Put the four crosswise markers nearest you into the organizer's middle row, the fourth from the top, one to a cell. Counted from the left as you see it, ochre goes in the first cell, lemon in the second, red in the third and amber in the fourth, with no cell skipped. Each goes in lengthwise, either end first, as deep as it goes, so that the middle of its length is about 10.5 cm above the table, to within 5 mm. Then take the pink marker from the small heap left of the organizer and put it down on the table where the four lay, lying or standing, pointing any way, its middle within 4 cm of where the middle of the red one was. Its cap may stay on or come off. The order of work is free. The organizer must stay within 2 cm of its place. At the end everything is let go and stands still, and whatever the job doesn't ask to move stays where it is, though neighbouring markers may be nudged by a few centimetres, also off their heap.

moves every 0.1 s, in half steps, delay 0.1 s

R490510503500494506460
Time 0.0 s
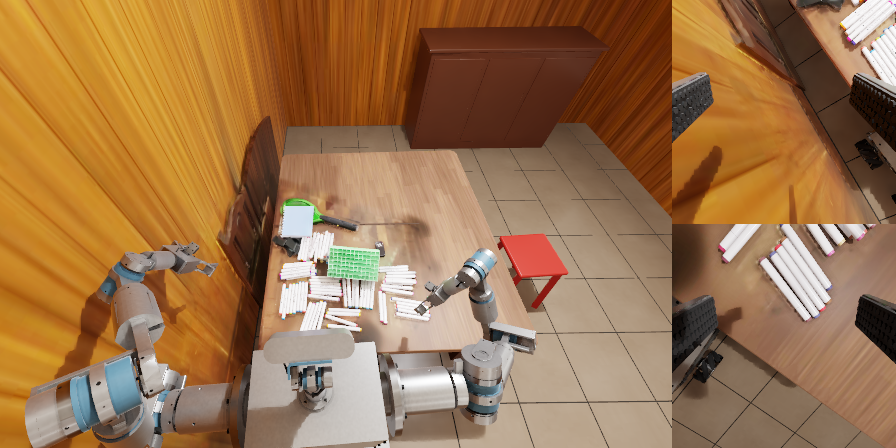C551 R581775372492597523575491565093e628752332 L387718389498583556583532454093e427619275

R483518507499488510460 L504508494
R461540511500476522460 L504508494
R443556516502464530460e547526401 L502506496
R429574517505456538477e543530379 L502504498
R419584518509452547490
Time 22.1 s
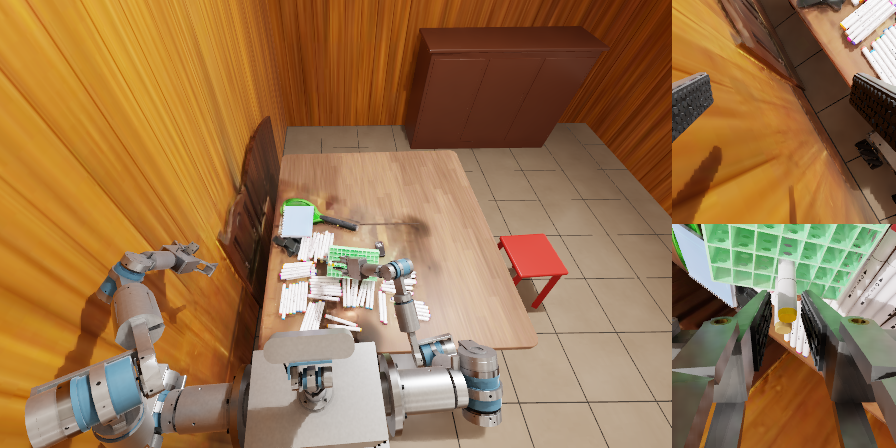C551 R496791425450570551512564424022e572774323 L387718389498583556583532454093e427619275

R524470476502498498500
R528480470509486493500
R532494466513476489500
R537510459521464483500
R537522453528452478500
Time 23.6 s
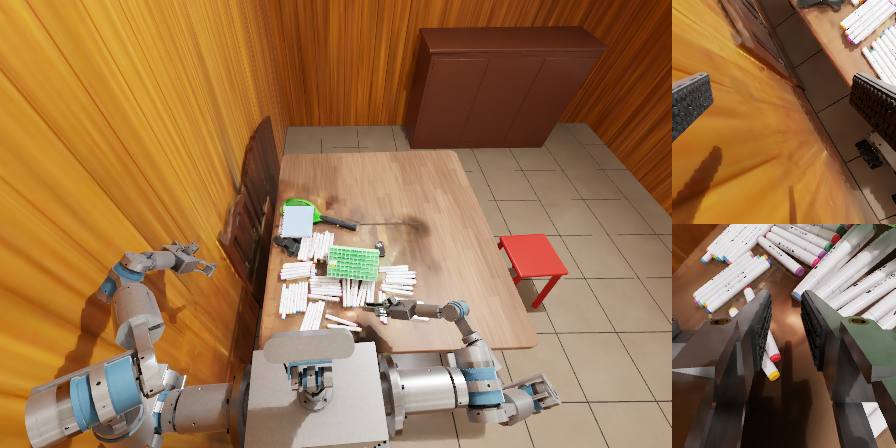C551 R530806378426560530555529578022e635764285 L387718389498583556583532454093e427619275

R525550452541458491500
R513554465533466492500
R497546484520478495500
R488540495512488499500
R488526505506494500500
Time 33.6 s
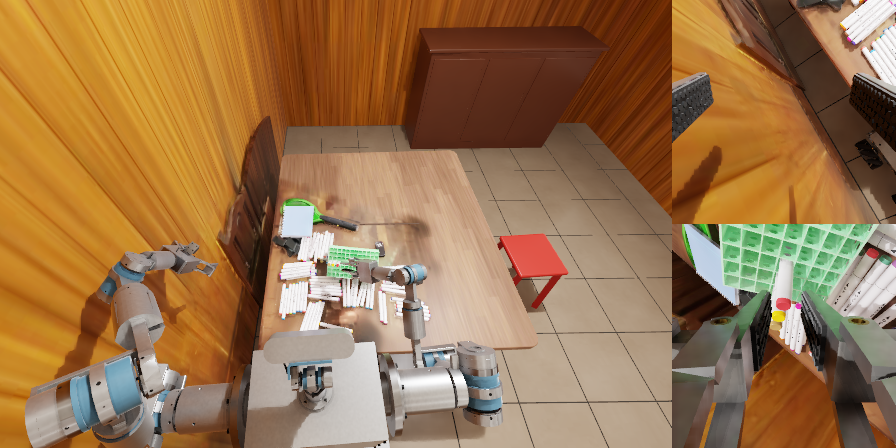C551 R507786418448568552522569431022e575776316 L387718389498583556583532454093e427619275

R528522446526450478500
R533532434534442474500
R533534424540432471500
R538540412546426469500
R541540407552422472500
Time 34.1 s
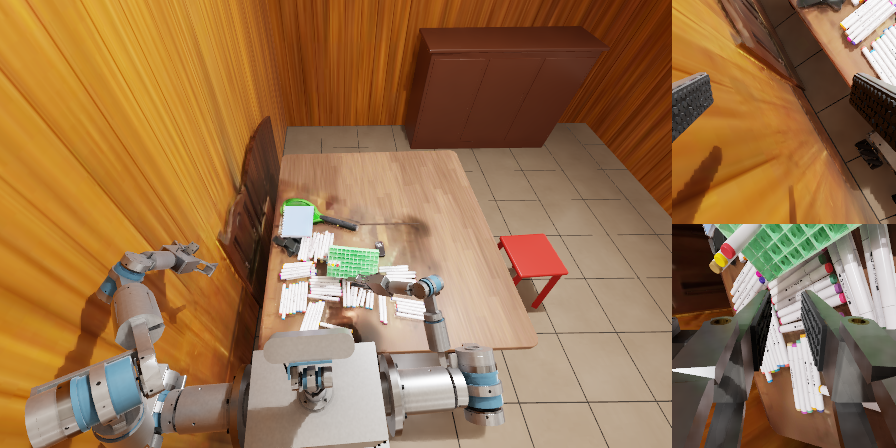C551 R514793400438566542568572487022e600777305 L387718389498583556583532454093e427619275

R543544401554422474500
R541542399558422476500
R539542399558426480500
R539542401557428482500
R532544412553436486500
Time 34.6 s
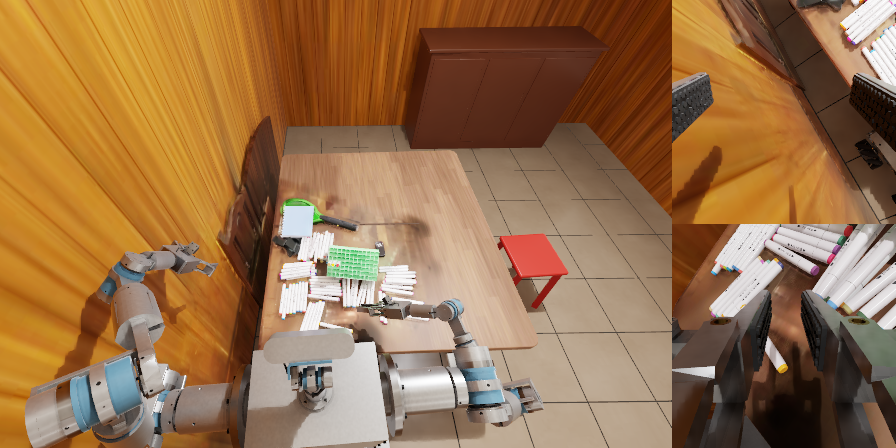C551 R524804374426561528558537573022e626769284 L387718389498583556583532454093e427619275

R526546422549444489500
R512550441541456493500
R501554456532464496500
R492546475522476498500
R485540491512486499500
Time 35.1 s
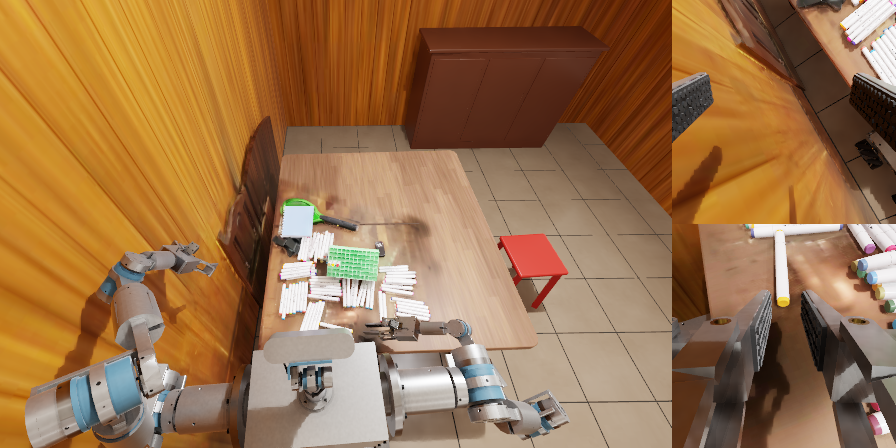C551 R527817361421558519525502597022e633764274 L387718389498583556583532454093e427619275

R484528501506494500500
R488516505
R494506504
hold
hold
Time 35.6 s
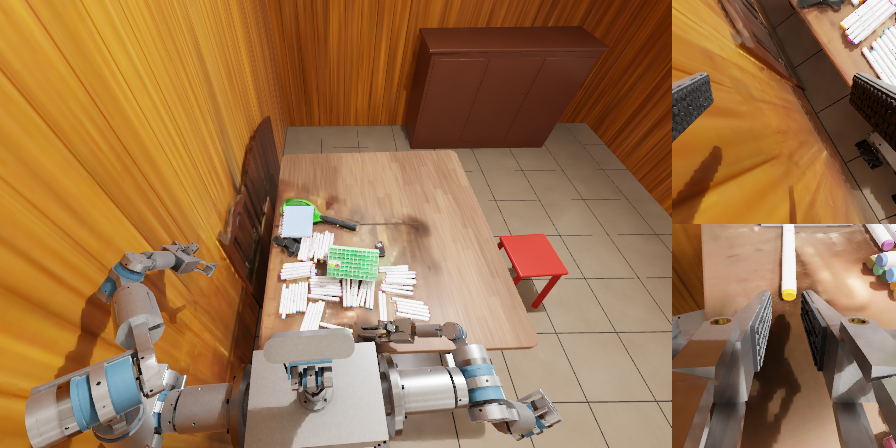C551 R525820361420557518523500597022e629766274 L387718389498583556583532454093e427619275

hold
R492506503
R484512505
R471520508
R463524511
R463520511
R465518512
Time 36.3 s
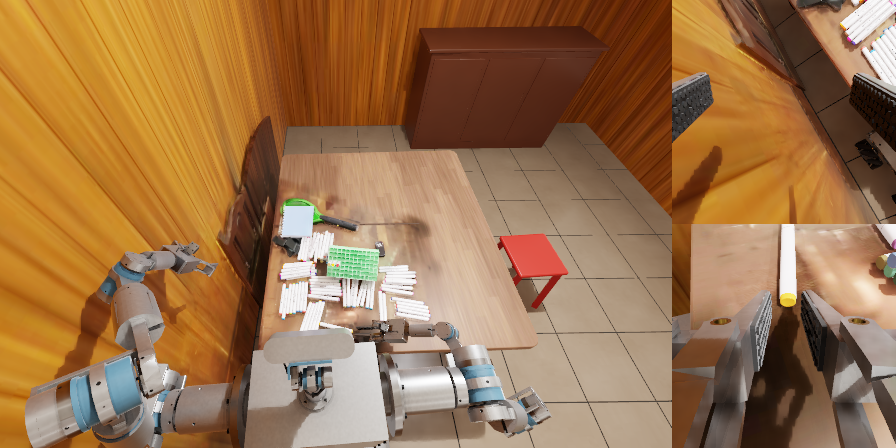C551 R518825363420557518523500597022e625770276 L387718389498583556583532454093e427619275

R469512508
R472508506
R480506505
R486504505
R492502501500500500478
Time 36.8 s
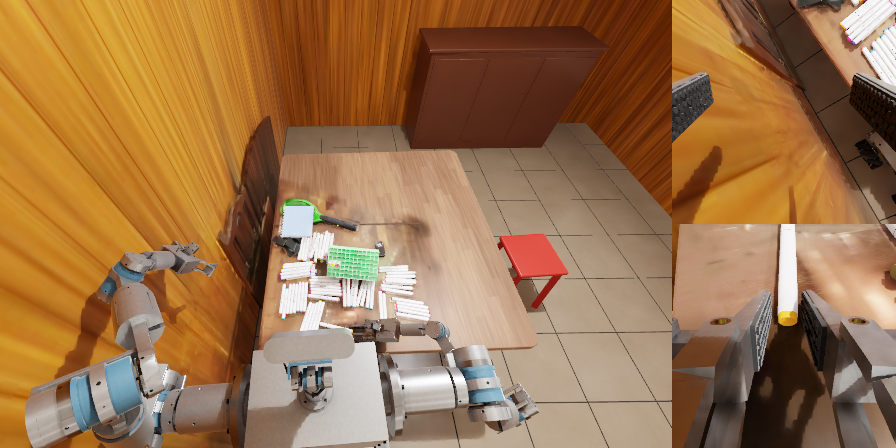C551 R511828364420557518523500597022e620773279 L387718389498583556583532454093e427619275

R496500500500500500478
R500500500500500500488
R500500500500500500488
R500500500500500500488
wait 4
R500490500498502500490
R500480498
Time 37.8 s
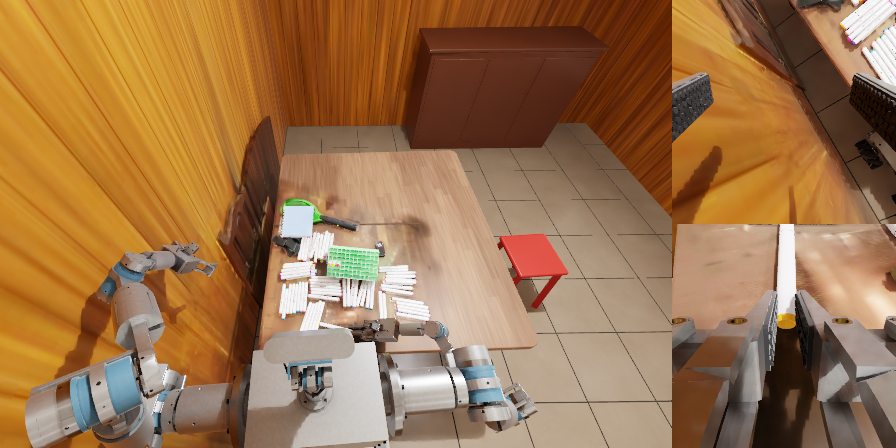C551 R511827364420557519523501597013e620773279 L387718389498583556583532454093e427619275

R504456498490510501490
R506436500482518503490
R508426503474528502490
R510420505466538504490
R509424513457546507490
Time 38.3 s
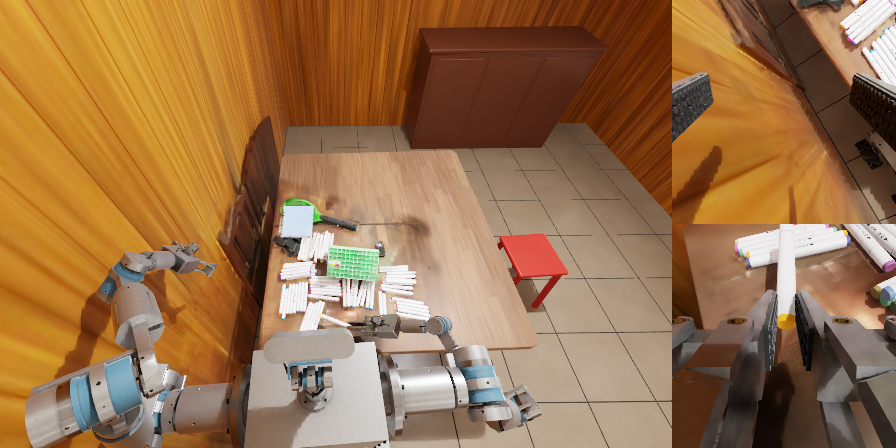C551 R511810365422559523544523587013e620773280 L387718389498583556583532454093e427619275

R505430518451554509490
R498428530449560512490
R491420537447566514490
R484412551445570518490
R480406563446574522490
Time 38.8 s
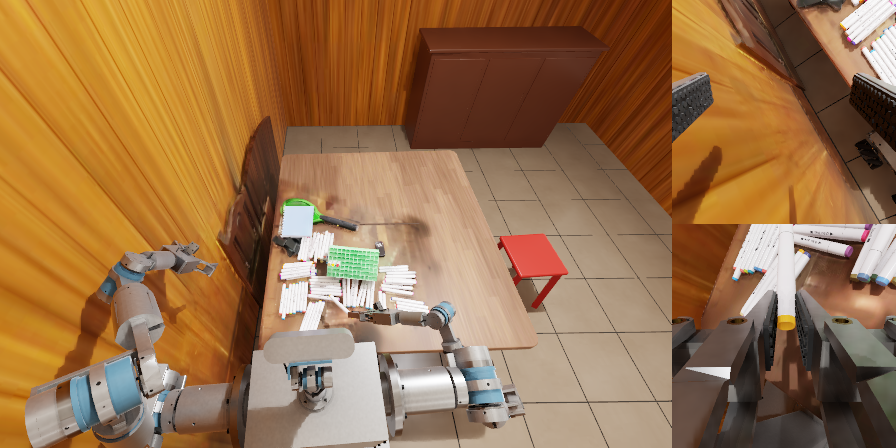C551 R511791373432565534573563525013e606777291 L387718389498583556583532454093e427619275

R477406573450574525490
R476408579454572525490
R478414581458570525490
R482418583460566527490
R485436577466558526490
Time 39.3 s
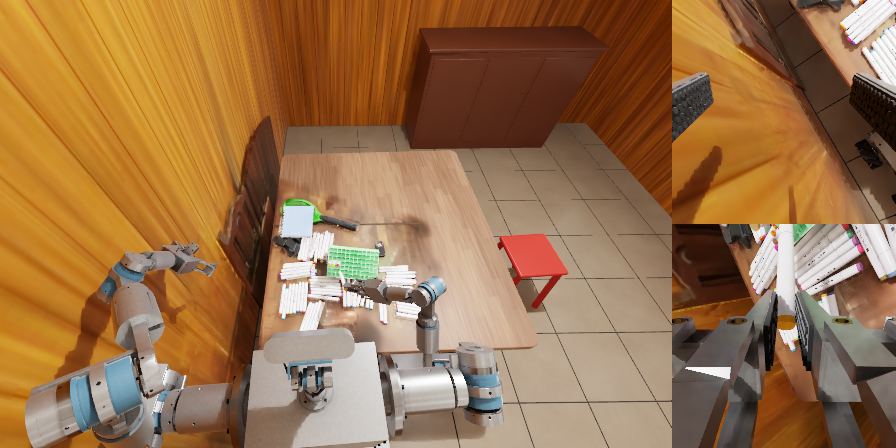C551 R507769393444569546546572449013e575776317 L387718389498583556583532454093e427619275

R487450569472552522490
R490476553479540519490
R491494543485532515490
R494514530489520509490
R493524518496510504490e511508491
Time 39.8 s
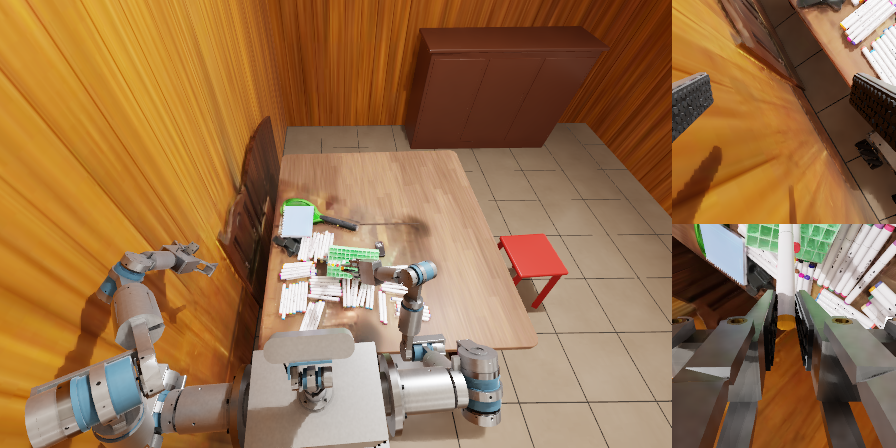C551 R504764407450570552513565425013e561770326 L387718389498583556583532454093e427619275

R495532514e523514486
R499536512
R499532510
R499528510
R500514506
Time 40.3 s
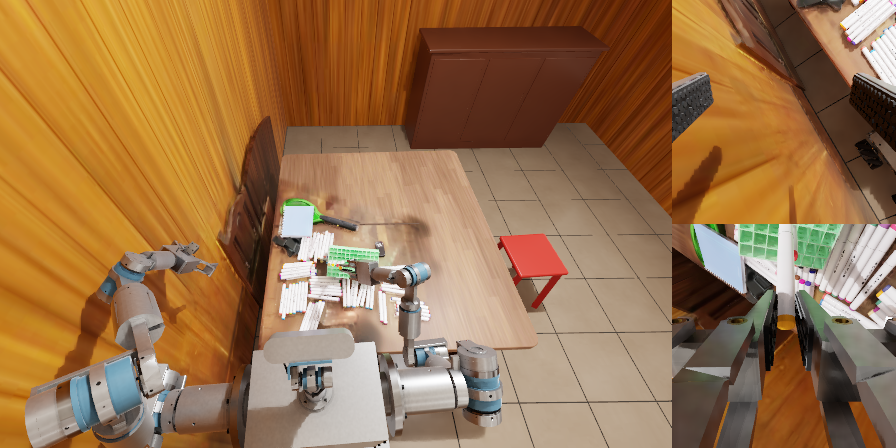C551 R503772410451570552511564424012e563772323 L387718389498583556583532454093e427619275

R500504500
hold
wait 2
R498508502
R498516504
R498518504
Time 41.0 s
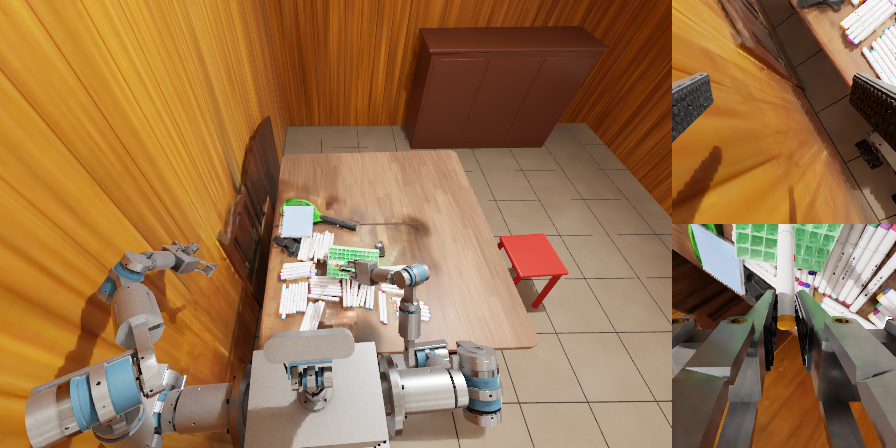C551 R503774410451570552511564424012e563773321 L387718389498583556583532454093e427619275

R498518504
R500516506
R501516508
R502508506
hold
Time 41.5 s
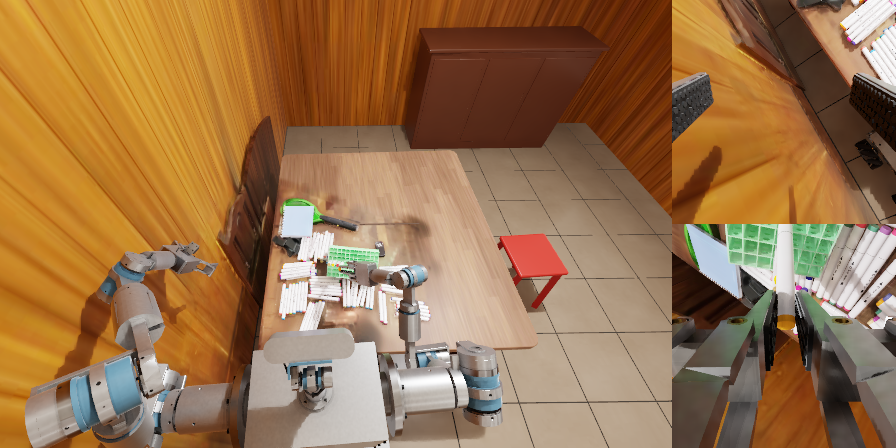C551 R503777412451570552511564424012e564774319 L387718389498583556583532454093e427619275

hold
hold
R501508508
R503518514
R506534530
R507546541
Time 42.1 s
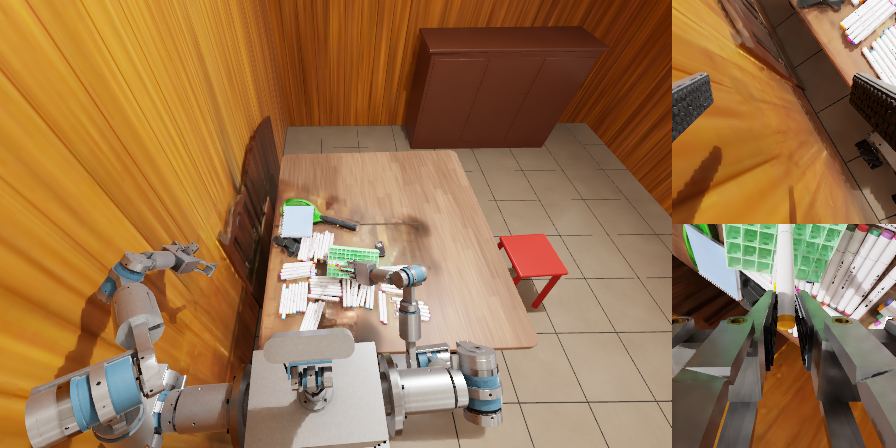C551 R503781415451570552511564424012e565774319 L387718389498583556583532454093e427619275

R509550545
R509550545
R506536534
R502520524
R501508514500500500514
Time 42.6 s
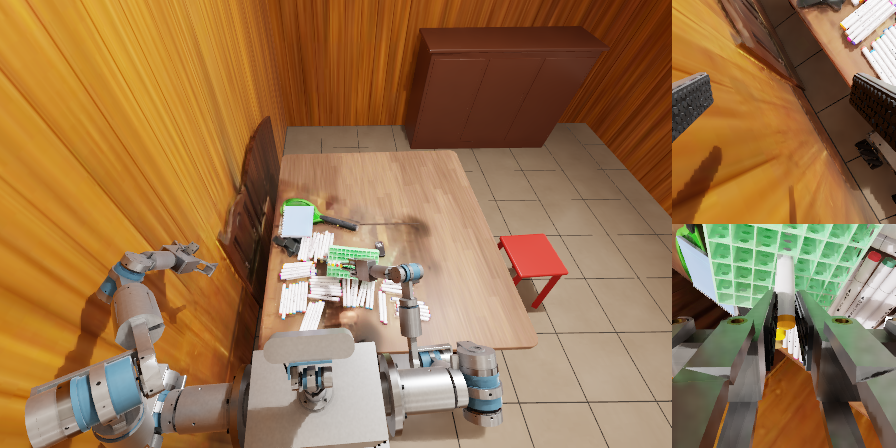C551 R505792425451570552511564424012e568775319 L387718389498583556583532454093e427619275

R502502504500500500509
R500500500500500500508
hold
hold
hold
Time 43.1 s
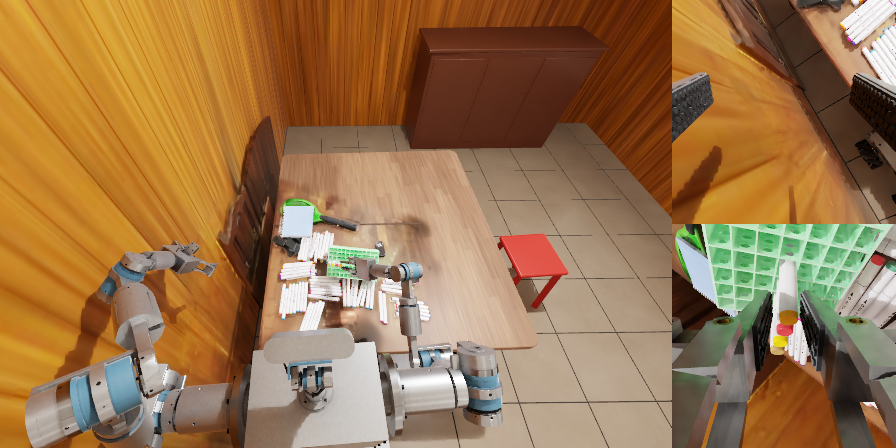C551 R505792425451570552511564424020e568775319 L387718389498583556583532454093e427619275

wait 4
R502490494
R505480488
R510464479
R510450471500498498500
R502448466507490490500
R494448466511482485500
